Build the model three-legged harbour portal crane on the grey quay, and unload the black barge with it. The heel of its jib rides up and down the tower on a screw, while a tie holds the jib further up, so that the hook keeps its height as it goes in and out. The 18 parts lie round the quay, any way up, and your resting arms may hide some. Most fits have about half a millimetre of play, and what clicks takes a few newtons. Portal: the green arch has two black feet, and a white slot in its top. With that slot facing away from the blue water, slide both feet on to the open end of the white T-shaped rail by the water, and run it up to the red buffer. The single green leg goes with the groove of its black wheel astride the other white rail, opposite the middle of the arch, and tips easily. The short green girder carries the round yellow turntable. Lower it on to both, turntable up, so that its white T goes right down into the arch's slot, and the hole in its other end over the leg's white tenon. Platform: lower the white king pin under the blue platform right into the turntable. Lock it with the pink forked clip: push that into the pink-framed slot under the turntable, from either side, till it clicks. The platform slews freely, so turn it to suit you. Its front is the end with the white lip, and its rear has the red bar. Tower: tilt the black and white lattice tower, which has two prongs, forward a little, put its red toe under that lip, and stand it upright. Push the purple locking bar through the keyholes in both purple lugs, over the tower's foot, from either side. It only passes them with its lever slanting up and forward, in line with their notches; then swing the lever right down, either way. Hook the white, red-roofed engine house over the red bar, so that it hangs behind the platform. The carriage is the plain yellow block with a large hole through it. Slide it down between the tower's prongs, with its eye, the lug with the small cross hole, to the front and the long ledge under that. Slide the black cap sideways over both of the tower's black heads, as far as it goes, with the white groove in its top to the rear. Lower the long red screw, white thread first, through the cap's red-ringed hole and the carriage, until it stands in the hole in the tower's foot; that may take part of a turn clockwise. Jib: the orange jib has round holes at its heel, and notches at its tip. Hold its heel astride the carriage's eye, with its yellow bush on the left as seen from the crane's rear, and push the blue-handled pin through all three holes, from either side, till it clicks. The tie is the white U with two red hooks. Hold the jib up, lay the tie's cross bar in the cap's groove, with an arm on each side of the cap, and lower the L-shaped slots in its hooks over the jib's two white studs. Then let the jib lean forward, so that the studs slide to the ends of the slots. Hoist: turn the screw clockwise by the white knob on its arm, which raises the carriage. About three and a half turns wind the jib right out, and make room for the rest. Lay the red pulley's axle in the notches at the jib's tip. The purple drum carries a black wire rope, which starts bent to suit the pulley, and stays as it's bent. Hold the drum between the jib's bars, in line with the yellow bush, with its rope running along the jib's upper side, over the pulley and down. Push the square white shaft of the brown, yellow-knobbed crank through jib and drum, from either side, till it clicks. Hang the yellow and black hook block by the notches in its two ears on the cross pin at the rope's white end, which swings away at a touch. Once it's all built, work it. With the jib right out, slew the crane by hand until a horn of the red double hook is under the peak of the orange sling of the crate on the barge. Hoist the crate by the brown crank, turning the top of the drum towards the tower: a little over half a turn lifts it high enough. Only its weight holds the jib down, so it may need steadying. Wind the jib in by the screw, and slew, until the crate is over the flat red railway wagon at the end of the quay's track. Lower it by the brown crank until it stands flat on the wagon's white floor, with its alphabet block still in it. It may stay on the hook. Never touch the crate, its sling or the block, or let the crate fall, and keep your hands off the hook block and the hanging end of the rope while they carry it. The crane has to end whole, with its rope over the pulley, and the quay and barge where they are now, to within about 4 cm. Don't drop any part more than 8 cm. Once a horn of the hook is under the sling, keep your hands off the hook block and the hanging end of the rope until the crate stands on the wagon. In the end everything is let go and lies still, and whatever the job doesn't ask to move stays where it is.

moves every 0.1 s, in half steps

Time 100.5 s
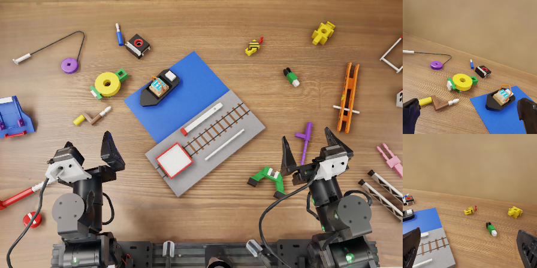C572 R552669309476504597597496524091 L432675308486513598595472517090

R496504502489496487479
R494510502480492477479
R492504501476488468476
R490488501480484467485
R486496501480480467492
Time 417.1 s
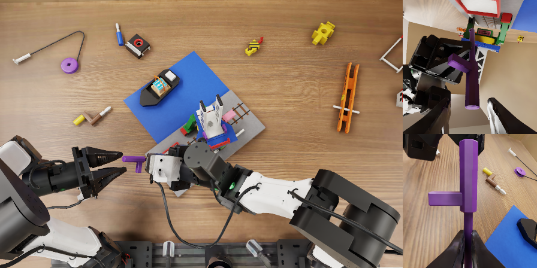C572 R466694301417547530512464592007 L452683296592521533463521590033

L513502511
L513502511
L513504509
L515504509
L515502509
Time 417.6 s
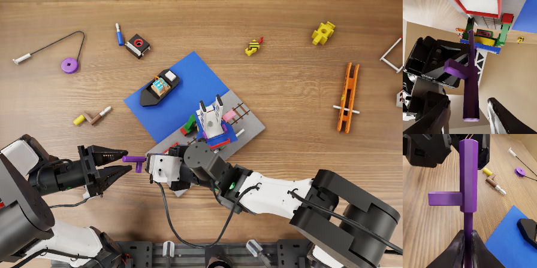C572 R466694301417547530512464592007 L455684297592521533462521590033

L515500509
L509500509
L506500506
L502500506
L502500504
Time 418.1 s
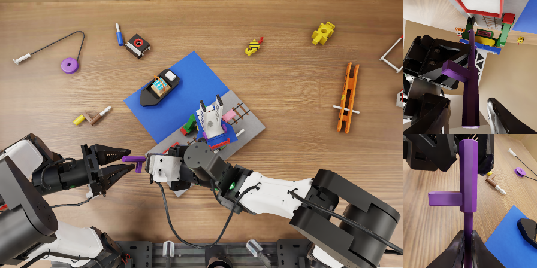C572 R466694301417547530512464592007 L456684298592521534462523589033

L502500504
L502500504
hold
hold
hold
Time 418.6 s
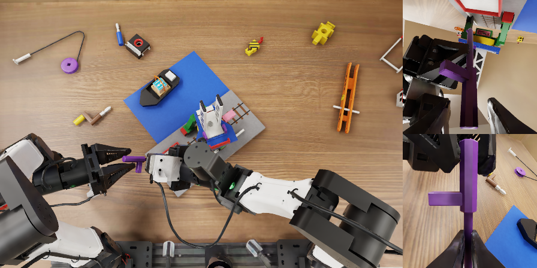C572 R466694301417547530512464592007 L456684298592521534461522590033

hold
L500500500502500500467
L500500500502500500467
L500500500502500502487
L500500500502500502487
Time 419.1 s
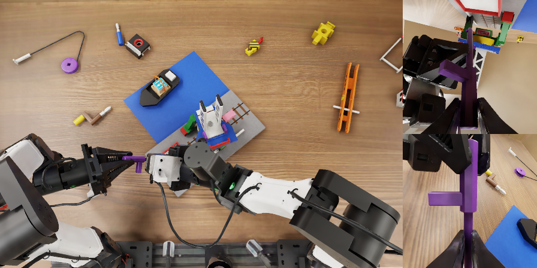C572 R466694301417547530512464592007 L456684298591521535461522590014

L500500500500500500487
hold
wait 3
R500500500500500500514
R500500500500500500510
R500500500500500500506
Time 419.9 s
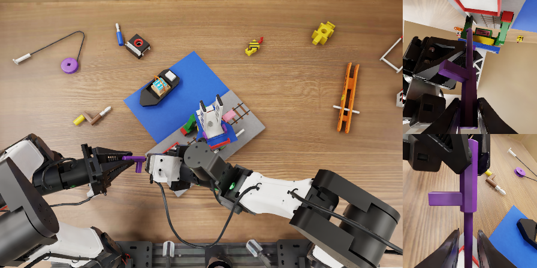C572 R466694301417546530513464592017 L456684298591521535461521590014

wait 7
R510494499
R522490496
R530484494
R530470494
R526468494
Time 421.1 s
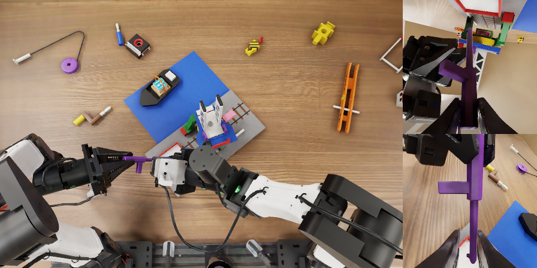C572 R470694299417548529512464593017 L456685298592521534462522590014

R522470498
R522474500
R522476502
R522476502
R520476501
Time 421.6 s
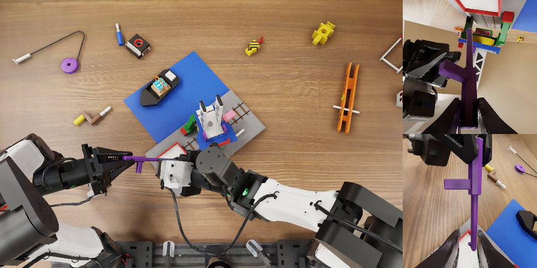C572 R473692297417548529512464593017 L456685298592521534461522590014

R516478503
R510482505
R508484505
R508486505
R508486505
R508486505
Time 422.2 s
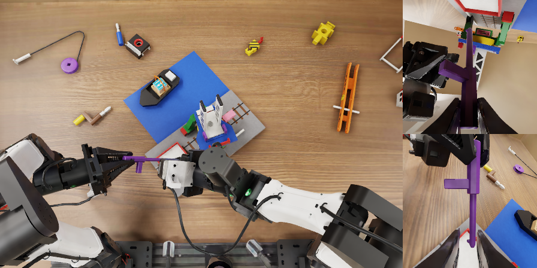C572 R474691297417547529512464593017 L456685298592521534461522590014

R506488504
R504492502
R502496500
hold
hold
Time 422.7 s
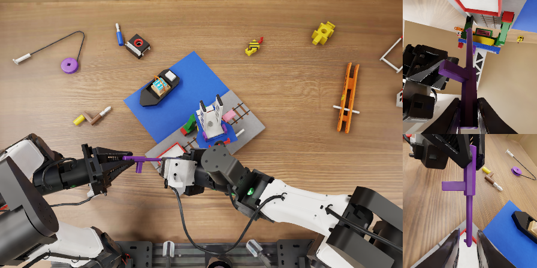C572 R475689298416546529512464592017 L456685298592521534461522590014

hold
hold
R512496505492514499512
R524490508484528499512
R533482514480540501518
R537478519480548505512
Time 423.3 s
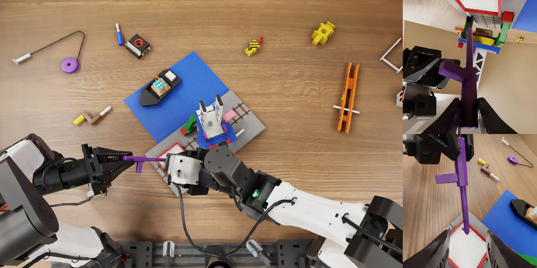C572 R479688298421550535522470593037 L456685298592521534461522590014

R543480519479552507517
R547484517479554507512
R551488518481556509506
R553490518483558509500
R557498516483558511505
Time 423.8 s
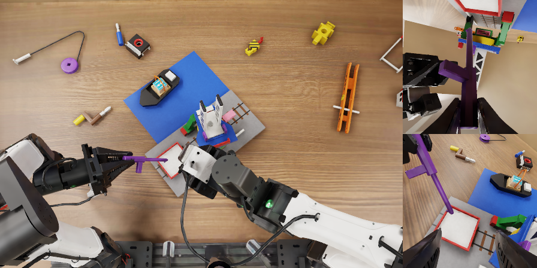C572 R489685300433554551550482585052 L456685298592521534461522590014

R559502518485560511505
R561508518487560513508
R561512518489560513506
R561514516491556513508
R555512514495552514506
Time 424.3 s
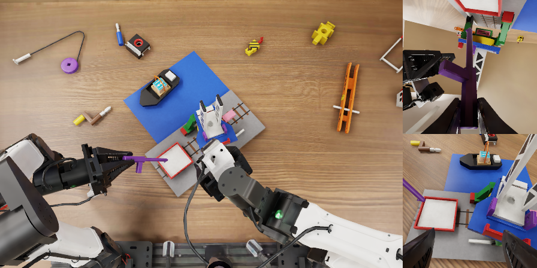C572 R501688302449556566575492565065 L456685298592521534461522590014

R547508511497544512500
R531504508499532508500
R528502508501526508500
R526502504504524506500
R524502504504522506500
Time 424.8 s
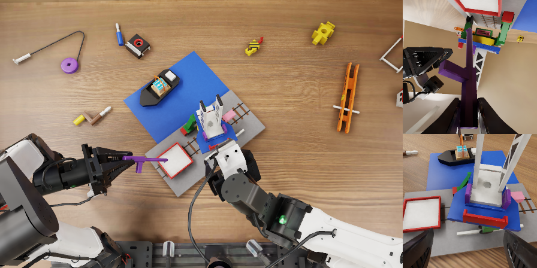C572 R507690302458555573585496552066 L456685298592521534461522590014

R522500504504522506500
R522500504504520506500
R522500504504520506500
R520500503502518506500
R512498503502514504500
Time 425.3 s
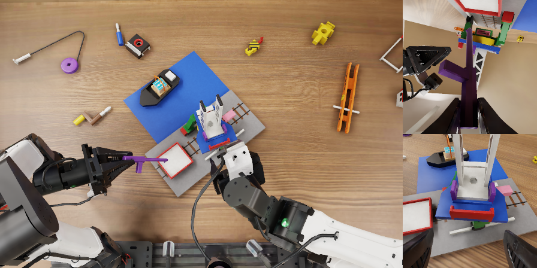C572 R510690303463553576590499544066 L456685298592521534461522590014

R508498501502510502500
R504500500504508500500
R502498500504506500500
R502500500504506500500
R502498500504506500500
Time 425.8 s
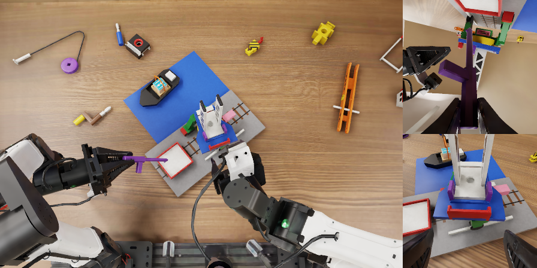C572 R511690303465552577591500542066 L456685298592521534461522590014

hold
hold
hold
hold
hold
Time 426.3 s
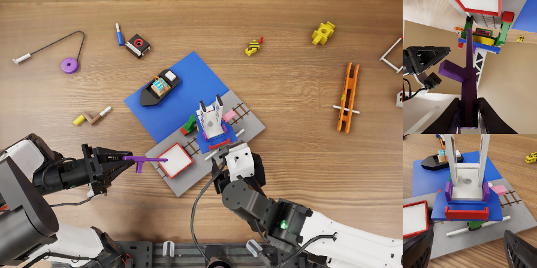C572 R511690303466551579592499540066 L456685298592521534461522590014

hold
hold
R493508514500500502500
R488512525500502502500
R492516522
R496514522498500500500
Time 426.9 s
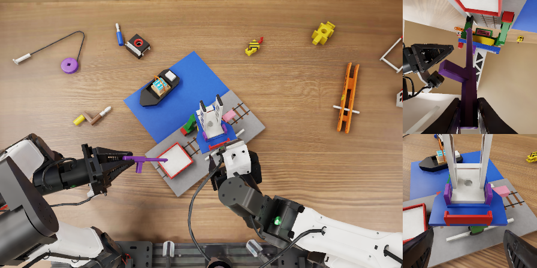C572 R510692305467550580592500538066 L456685298592521534461522590014

R490506521
R493510520
R495512518
R493508518
R491508517
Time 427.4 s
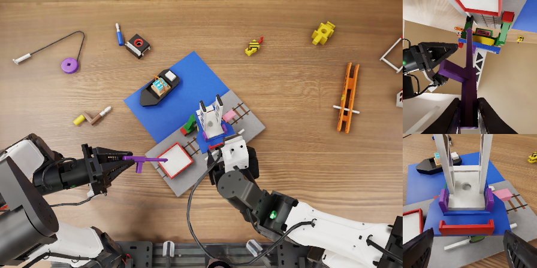C572 R509694308467550580593501537066 L456685298592521534461522590014

R489506519
R489504519
R489498515
R491494513
R495494514
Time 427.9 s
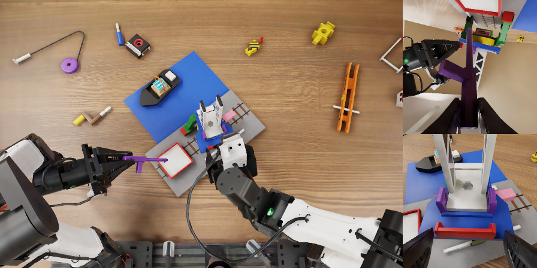C572 R508695310466550580592501538066 L456685298592521534461522590014

R495494512
R495494512
R495494512
R495494512
R496496506
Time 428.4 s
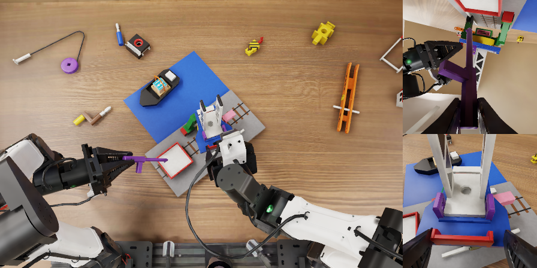C572 R508695311467550580592501538066 L456685298592521534461522590014

R496496500
R496498498
R496498500
R498496500
hold
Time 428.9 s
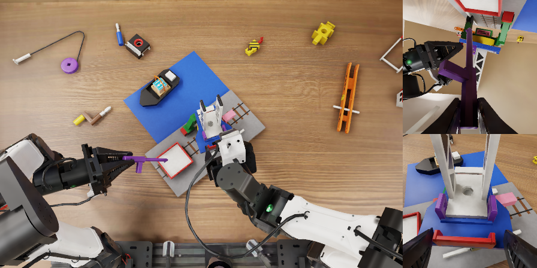C572 R508695311466551579592501539066 L456685298592521534461522590014

hold
hold
hold
R496496498502506500500
R492494495502512500500
R494496498504512500495
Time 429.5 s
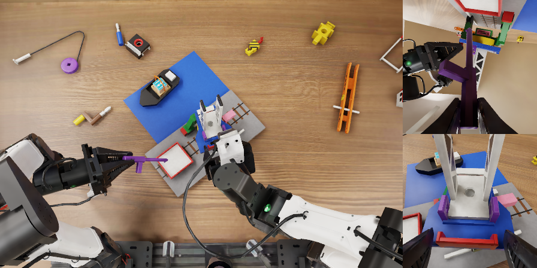C572 R506694311467551580593500538065 L456685298592521534461522590014

R500498498502510502495
R506502500502508500490
R504500498502506500490
R502500498502506500490
R500502498502504500490
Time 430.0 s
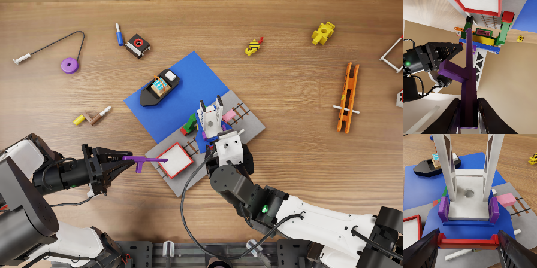C572 R507694311469550581594500535054 L456685298592521534461522590014

R500502498502504500495
R502502500500502500495
R502502500500502500495
R502502500500500500505
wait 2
R504502502500498500500
R508502503500494500500
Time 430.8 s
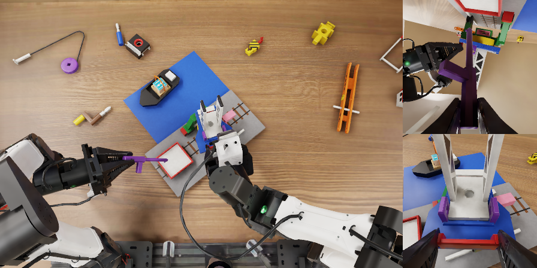C572 R507694311470550581594500534054 L456685298592521534461522590014

R508502503500490500500
R508502501498486500500
R506502498498488500500
R504502498498492500500
R504502498498494498500
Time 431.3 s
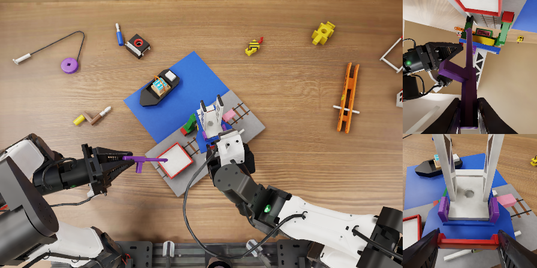C572 R507694311467550580593500538054 L456685298592521534461522590014

R504502498
R504502498
R504502498
R502502498
hold
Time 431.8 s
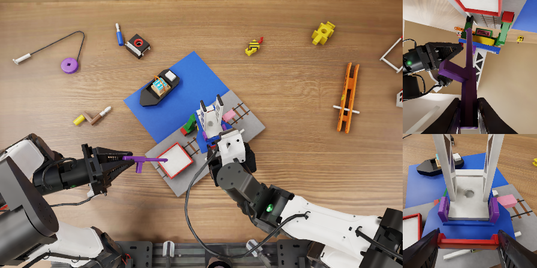C572 R507694311465550579592501540054 L456685298592521534461522590014

hold
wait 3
L504502498514506507490
L506502496527510516490
L508504497541516521490
L512504495546518525490
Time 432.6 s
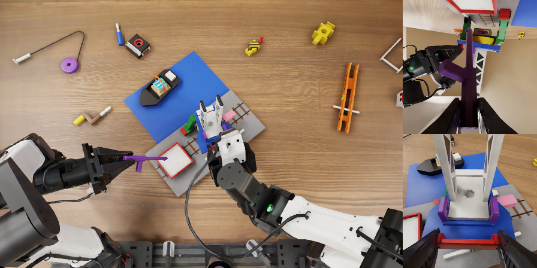C572 R507694311465550579592500540054 L457685299592522534464510593014

L513504493548522527490
L513504491550522528490
L513506491550522526490
L513506491550522526490
L513506489550522526490
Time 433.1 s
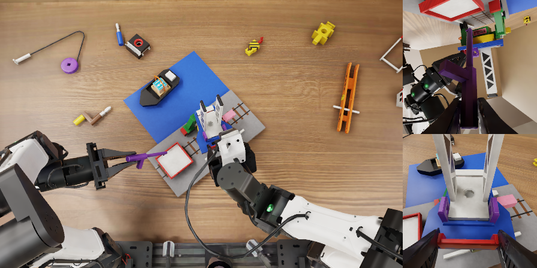C572 R507694311465550579592500540054 L458685299592526530475479594014

L515506489550524528490
L515508489550524526490
L515508487550524526490
L513508487548524525490
L513508487550524526490
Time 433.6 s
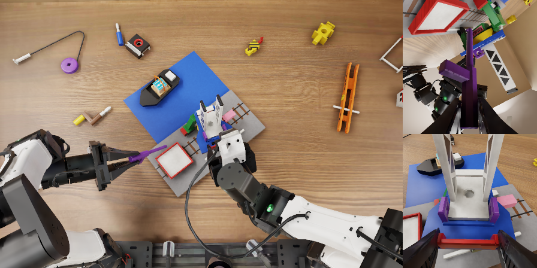C572 R507694311465550579592500540054 L460685299591531527492449586014

L513510487548524523490
L515510487548524523490
L515510487549526521490
L513508487549526521490
L513510489551526522490
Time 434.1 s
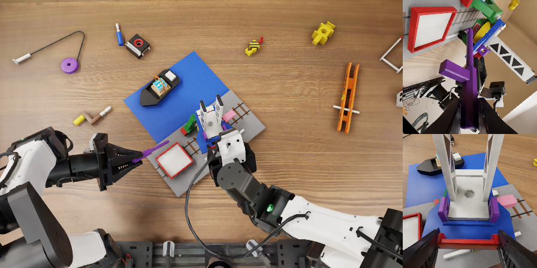C572 R507694311465550579592500540054 L461686299590535524510427568014

L511510491552526524490
L513510491552526524490
L513512489550526524490
L513514489549526521490
L513514489549526521490
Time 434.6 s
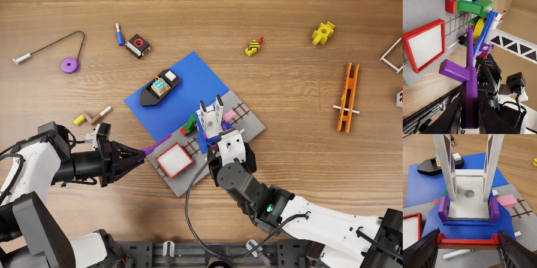C572 R507694311465550579592500540054 L462687300589540523528413541014

L513514491549526521490
L513514489551526522490
L511514491551526522490
L511516491549526521490
L511516491549526521490
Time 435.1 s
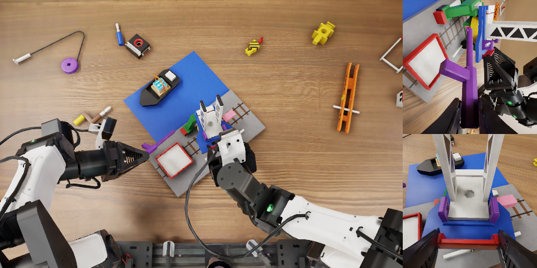C572 R507694311465550579592500540054 L464688301587544523543410510014

L511516491549526521490
L511518491549526521490
L511518491551526522490
L511518491549526521490
L511518491549528521490
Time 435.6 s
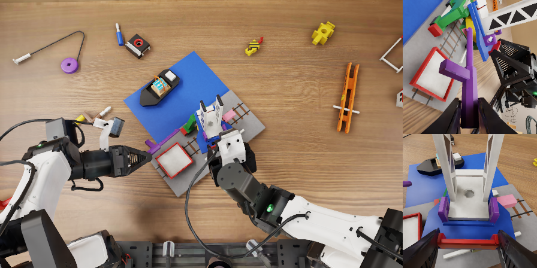C572 R507694311465550579592500540054 L465690301585547524552418477014

L511518493549528521490
L513518493549528521490
L512516495551528520490
L510516495549528519490
L511516493549526519490
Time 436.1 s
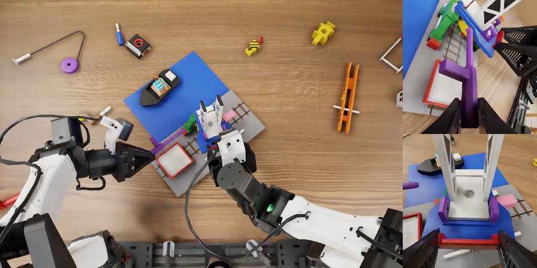C572 R507694311465550579592500540054 L466693303583550526555435447014

L511516493549528521490
L511514493549528521490
L510514495549528521490
L510514495549528521490
L510512495549526519490
